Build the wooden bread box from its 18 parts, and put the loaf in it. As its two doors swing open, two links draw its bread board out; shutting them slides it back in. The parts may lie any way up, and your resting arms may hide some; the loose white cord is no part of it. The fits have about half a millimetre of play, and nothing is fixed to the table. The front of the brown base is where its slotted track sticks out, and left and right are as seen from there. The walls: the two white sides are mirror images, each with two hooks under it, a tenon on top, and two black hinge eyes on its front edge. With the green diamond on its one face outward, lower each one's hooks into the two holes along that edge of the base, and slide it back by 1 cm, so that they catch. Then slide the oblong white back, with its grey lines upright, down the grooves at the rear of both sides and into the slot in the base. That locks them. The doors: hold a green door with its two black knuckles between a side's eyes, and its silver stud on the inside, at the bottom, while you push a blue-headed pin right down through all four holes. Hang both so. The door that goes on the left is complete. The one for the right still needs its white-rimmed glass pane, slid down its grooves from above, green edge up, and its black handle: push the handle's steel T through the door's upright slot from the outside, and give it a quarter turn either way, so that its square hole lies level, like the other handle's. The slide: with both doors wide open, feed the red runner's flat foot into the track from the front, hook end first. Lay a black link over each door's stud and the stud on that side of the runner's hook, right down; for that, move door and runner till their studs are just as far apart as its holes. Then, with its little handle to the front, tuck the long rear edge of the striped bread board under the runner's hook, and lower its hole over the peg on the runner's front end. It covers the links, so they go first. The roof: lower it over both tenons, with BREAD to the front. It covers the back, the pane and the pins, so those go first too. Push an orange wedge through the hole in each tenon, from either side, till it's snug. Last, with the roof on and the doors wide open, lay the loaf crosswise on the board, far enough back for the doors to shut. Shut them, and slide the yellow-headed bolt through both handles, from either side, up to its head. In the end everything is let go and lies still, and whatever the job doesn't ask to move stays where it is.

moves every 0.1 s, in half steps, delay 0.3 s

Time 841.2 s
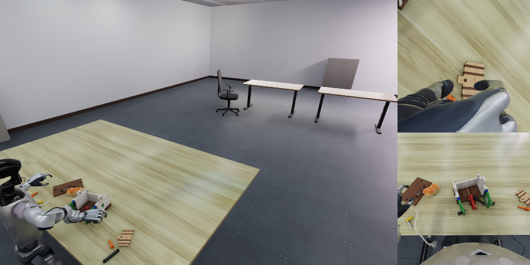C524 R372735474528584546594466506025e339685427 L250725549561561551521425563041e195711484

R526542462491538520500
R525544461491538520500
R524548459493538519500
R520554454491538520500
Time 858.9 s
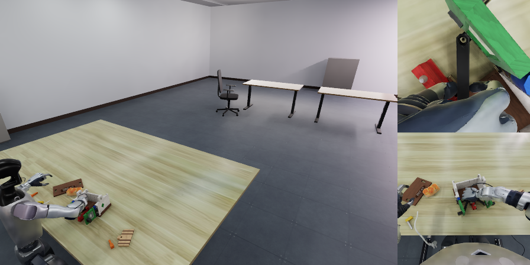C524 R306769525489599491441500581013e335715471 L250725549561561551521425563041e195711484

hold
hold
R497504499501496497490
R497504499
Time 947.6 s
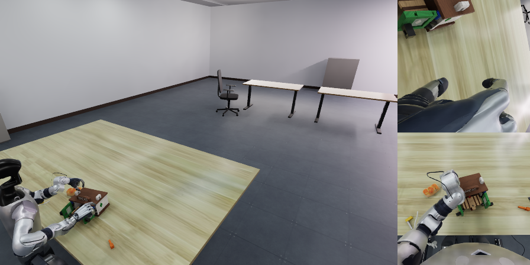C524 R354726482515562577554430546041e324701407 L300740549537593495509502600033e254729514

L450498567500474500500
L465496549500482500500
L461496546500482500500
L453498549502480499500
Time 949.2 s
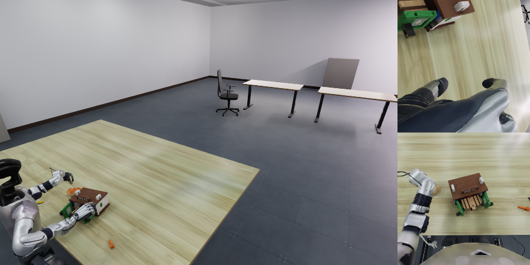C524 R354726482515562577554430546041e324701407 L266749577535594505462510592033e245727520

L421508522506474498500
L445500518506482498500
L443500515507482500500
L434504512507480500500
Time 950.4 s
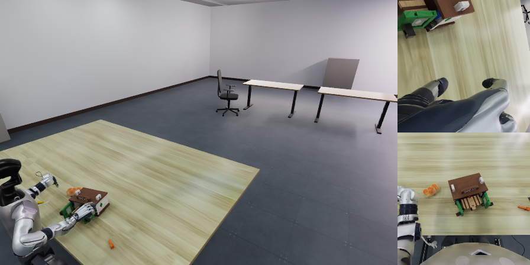C524 R354726482515562577554430546041e324701407 L232759579532593519430509571033e234730515

L417504493512476500500
L443494501512484500500
L442494499511482502500
L435498494512480504500
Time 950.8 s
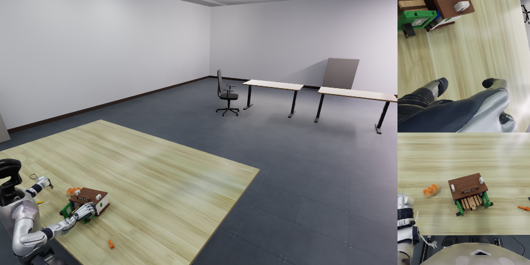C524 R354726482515562577554430546041e324701407 L223762577531592523424509564033e231731513

L418504486512476504500
L440500491511484502500
L443498489510484501500
L436500486511480502500
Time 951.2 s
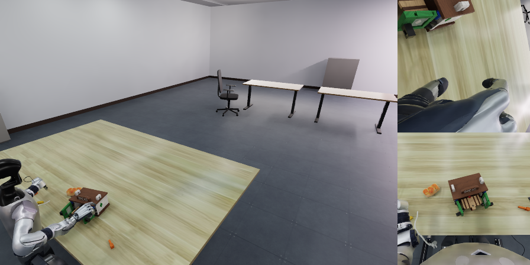C524 R354726482515562577554430546041e324701407 L212764575528591531417507555033e229732511

L426504481511476502500
L442500487509482504500
L450498489509486504500
L455496489509488504500
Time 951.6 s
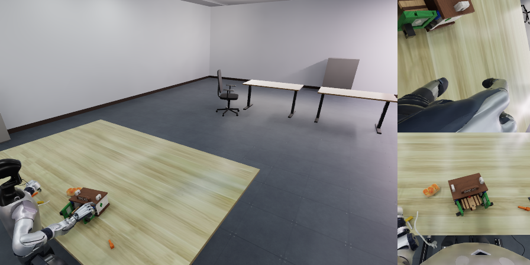C524 R354726482515562577554430546041e324701407 L201766571524589538410505544033e226733508

L457496489509488504500
L463494490508490505500
L468492494506492506500
L473492496506492506500
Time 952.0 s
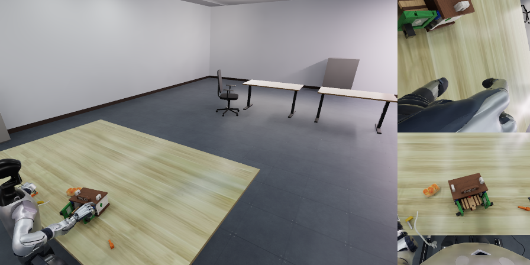C524 R354726482515562577554430546041e324701407 L193768568521588543407504536033e225734507

L477492498505494504500
L475492497505494504500
L476492496505496504500
L475488497506494506500
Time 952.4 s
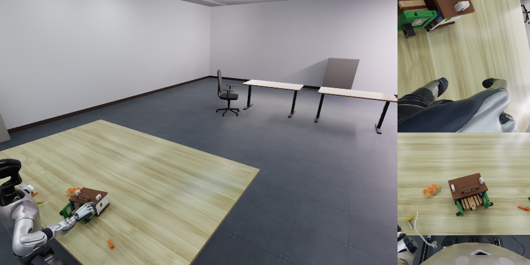C524 R354726482515562577554430546041e324701407 L190769567519587545405504532033e224734506

L479486501504496507500
L486486504503498505500
L490488506503500505500
L493486507503500505500
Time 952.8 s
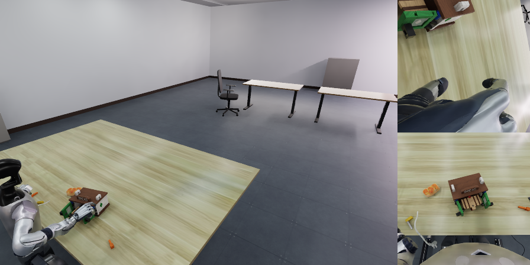C524 R354726482515562577554430546041e324701407 L188769565517587547404504529033e224734505

L493486507503500505500
L493484507504500507500
L494488506503502505500
L496490505
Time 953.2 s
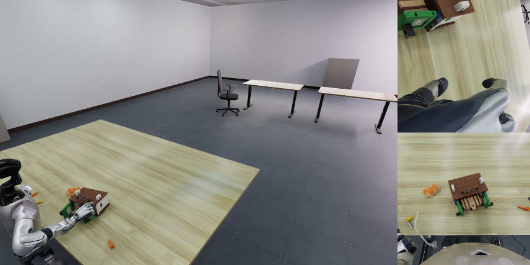C524 R354726482515562577554430546041e324701407 L187770565517587547404504528033e224734505

L498494501
L498496501
hold
hold
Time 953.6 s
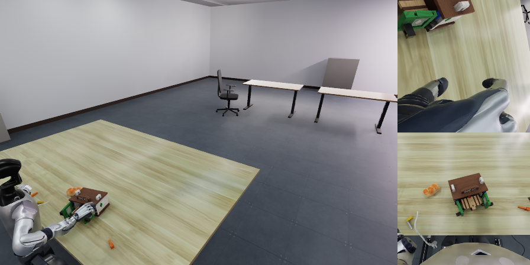C524 R354726482515562577554430546041e324701407 L186768566516586548404502529033e223734506

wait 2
L501516502498498501500
L502526506
L503530508500496500500
L503528505
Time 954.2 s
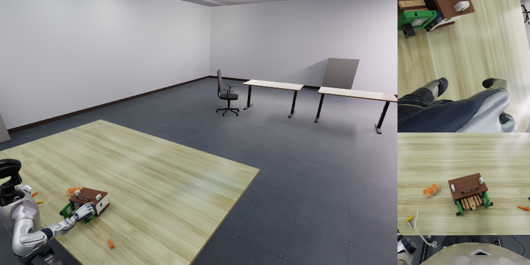C524 R354726482515562577554430546041e324701407 L186768566515587548404501529033e224734506

L503522505
L505520504
L503514505
L503514505
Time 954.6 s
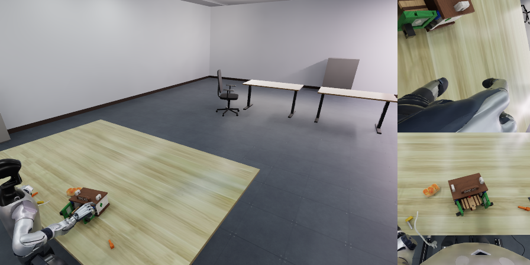C524 R354726482515562577554430546041e324701407 L186773567513587547404500528034e225733508

L504516507
L506516506
L505512504
L504506502
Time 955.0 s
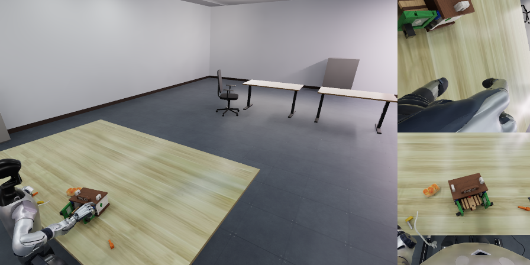C524 R354726482515562577554430546041e324701407 L186774568513587548404499528034e225732509

L505500504
L505500504
L505500504
L504500502
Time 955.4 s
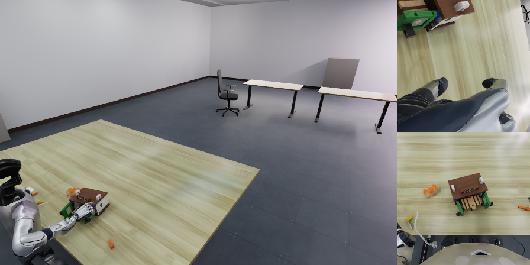C524 R354726482515562577554430546041e324701407 L186776568513587547404500528034e225732510

hold
L503500501499498498464
L500500500499498498464
L500500500500498500486
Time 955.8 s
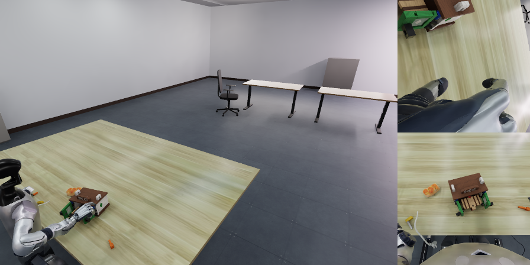C524 R354726482515562577554430546041e324701407 L187776568514587548404500528034e225732510

L500500500500500500486
L500500500500500500486
hold
hold
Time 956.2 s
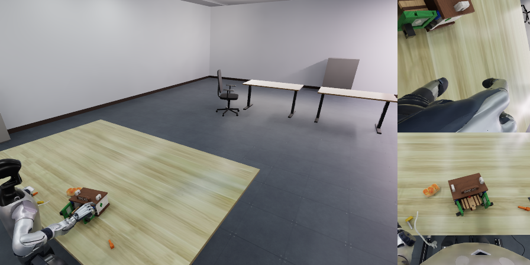C524 R354726482515562577554430546041e324701407 L187776569514587548404501527017e225732510

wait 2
L502478499
L504452500500502500490
L529448493499516503490
L557456489500530504490
L578468488502538503490
L581466493504540502490
L558474498504530502490
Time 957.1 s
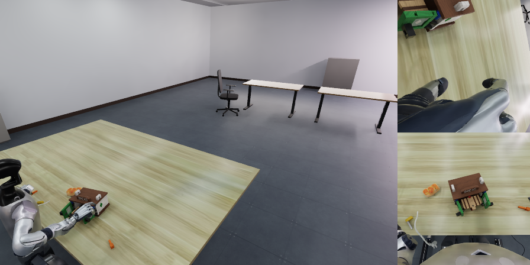C524 R354726482515562577554430546041e324701407 L191771566519587545406503534017e225734505

L556476495502528503490
L563478491501532502490
L551482491501526502490
L554480492501528502490
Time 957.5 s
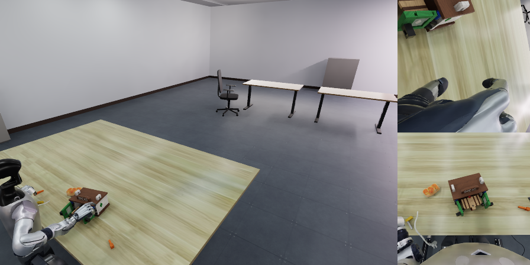C524 R354726482515562577554430546041e324701407 L203767565528587542415502552017e225738498

L565480490501532502490
L550484489501526502490
L556482491503528501490
L561480487501532502490
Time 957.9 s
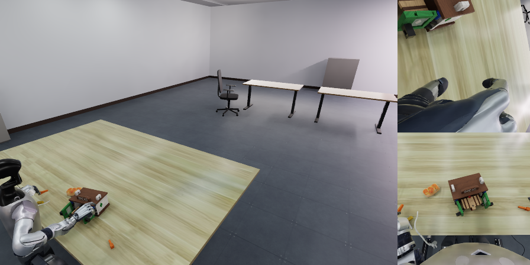C524 R354726482515562577554430546041e324701407 L214764563535587535426503567017e225739494

L550484489501526502490
L555482489503528501490
L562482489503530501490
L550484489501526502490
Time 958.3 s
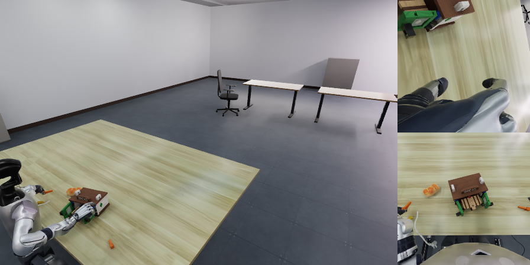C524 R354726482515562577554430546041e324701407 L223762562540587530437503578017e224739491

L555484489501528502490
L560484486501532502490
L548484490501524502490
L553484490501526502490
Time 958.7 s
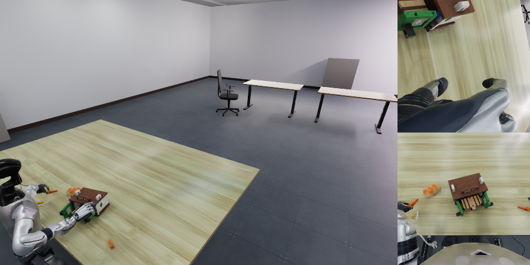C524 R354726482515562577554430546041e324701407 L233759560545586522453503588017e224739490

L559482488501530502490
L548484490503526501490
L553482490503528501490
L562480489503530501490
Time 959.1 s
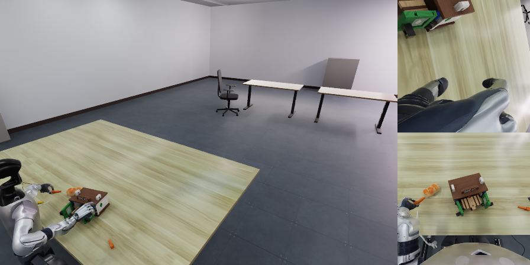C524 R354726482515562577554430546042e324701407 L244757558549586513469503595017e224739490

L551482491503526501490
L554482492503526501490
L562482489503532501490
L551484491502526499490
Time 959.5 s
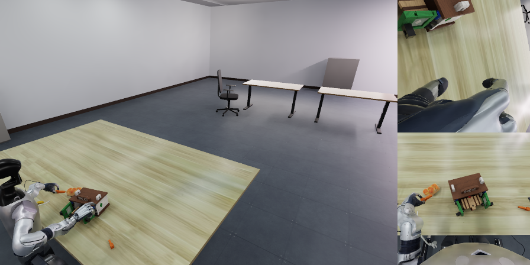C524 R354726482515562577554430546042e324701407 L254754556550586505487502599017e224739492

L548486490500524500490
L548486490500524500490
L554484492502526499490
L532492494500516500490
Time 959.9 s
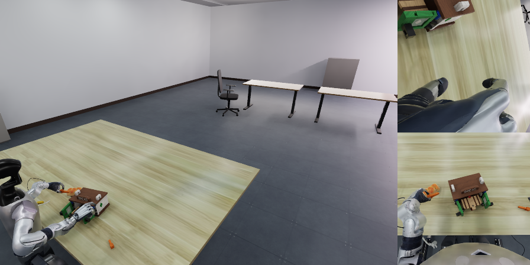C524 R354726482515562577554430546042e324701407 L262752554550587498501501600017e225738495

L527496494499512498490
L526496495499512498490
L527494497499512498490
L523494495499512498490
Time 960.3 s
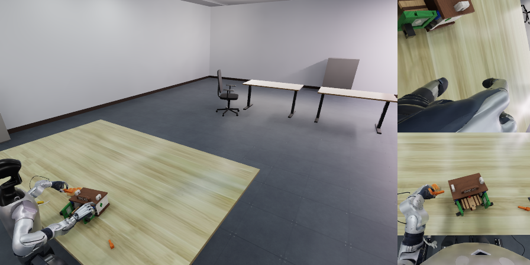C524 R354726482515562577554430546042e324701407 L269750553549587493514500599017e227738498

L519494497499510498490
L518494498499508498490
L518496498499508498490
L518496498499508498490
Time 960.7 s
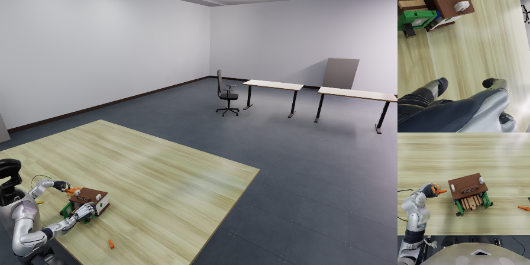C524 R354726482515562577554430546042e324701407 L273749552548587490521500598017e228738500

L513496499
L507496500
hold
hold
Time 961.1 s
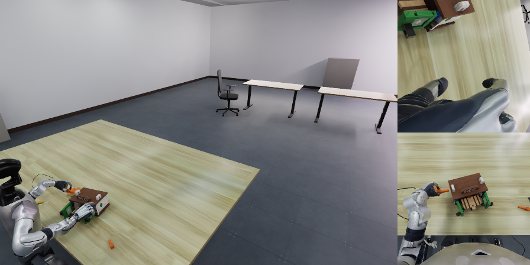C524 R354726482515562577554430546042e324701407 L276748552548587487526501597017e229738501

L502498503
L502498503
hold
hold
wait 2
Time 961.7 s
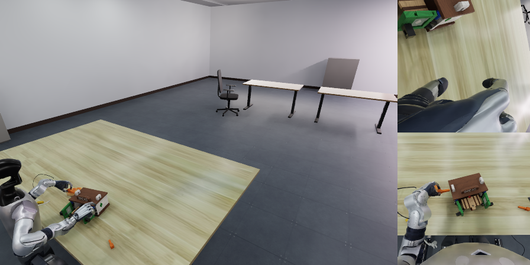C524 R354726482515562577554430546042e324701407 L277748551548587486527501596017e229737501

hold
L501498497500494500490
L502498496501486502490
L502498496501488502490
L500498500502494503490
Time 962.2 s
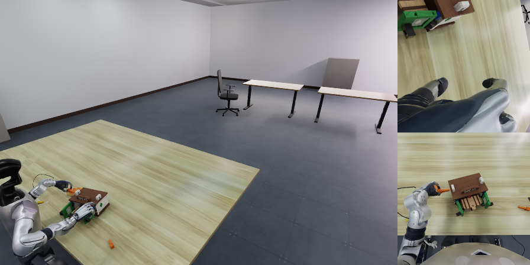C524 R354726482515562577554430546042e324701407 L277748552548586486526501597017e229738501

hold
hold
hold
hold
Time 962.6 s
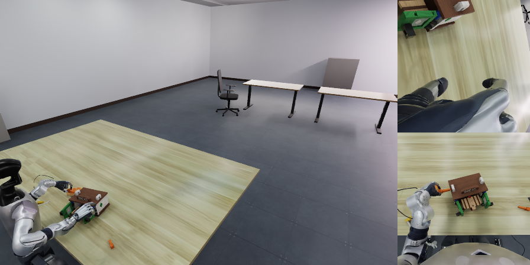C524 R354726482515562577554430546042e324701407 L277748551549586488521502598017e231738501

L503500498500498500490
L510502496
L510502496
L506502498
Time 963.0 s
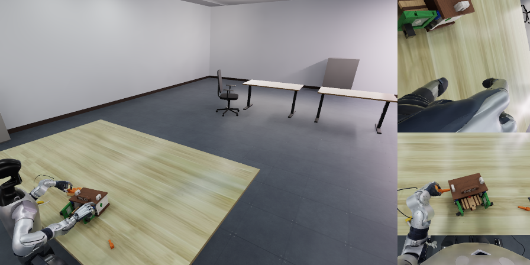C524 R354726482515562577554430546042e324701407 L277748551548587488521502598017e231738501

hold
hold
hold
hold
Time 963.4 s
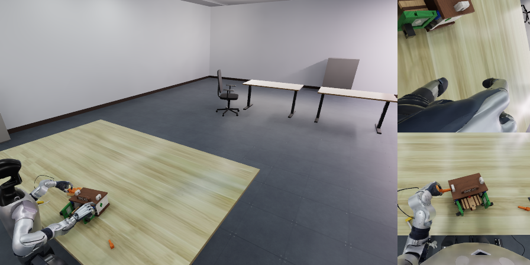C524 R354726482515562577554430546042e324701407 L278748551549586488521502598017e232738501

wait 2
L506500498500498500507
L512502497
L515502498
L514502496
L510502496
L511502495
